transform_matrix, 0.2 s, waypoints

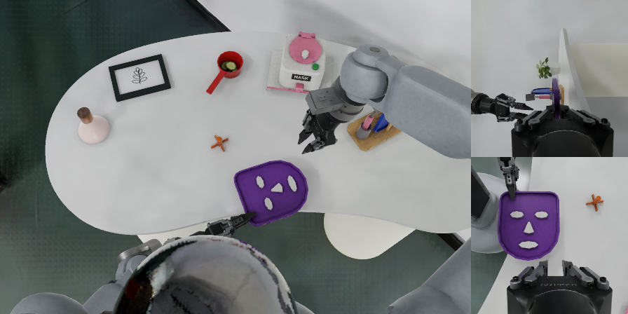R 461 -158 124, -7 29 -96, 93 36 4, 24. L 313 -48 50, 50 -87 0, 0 0 -100, 9. Camera 2 -20 1143, 39 2 -92, 4 -100 0
right matrix: -0.353 0.933 -0.070 0.461 0.889 0.358 0.286 -0.158 0.291 0.039 -0.956 0.124; gripper: 0.024
left matrix: -0.867 -0.001 0.498 0.313 -0.498 0.000 -0.867 -0.048 0.001 -1.000 -0.001 0.050; gripper: 0.009

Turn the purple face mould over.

right matrix: -0.351 0.933 -0.081 0.457 0.890 0.360 0.280 -0.157 0.290 0.026 -0.957 0.120
left matrix: -0.867 -0.001 0.499 0.315 -0.499 0.000 -0.867 -0.055 0.000 -1.000 -0.001 0.042; gripper: 0.000
